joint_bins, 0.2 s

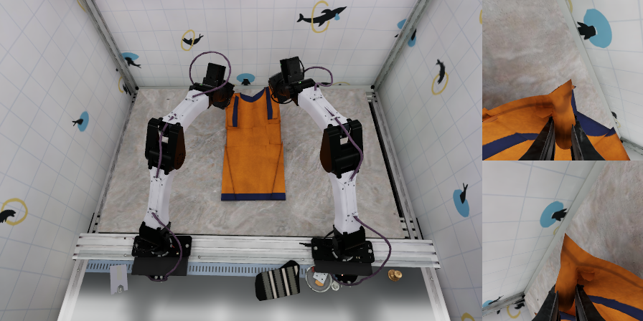R joints 21 131 118 -27 -5 77, 589 -82 177, 70 33 -64, -50 -42 -76, 11. L joints -20 134 117 -29 3 -78, 585 91 137, 64 -28 -71, 58 -42 70, 12. Camera -184 -4 949, 49 4 -87, 3 -100 -3

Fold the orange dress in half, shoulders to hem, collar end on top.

128 129 132 132 129 125 0 128 126 137 137 124 133 0
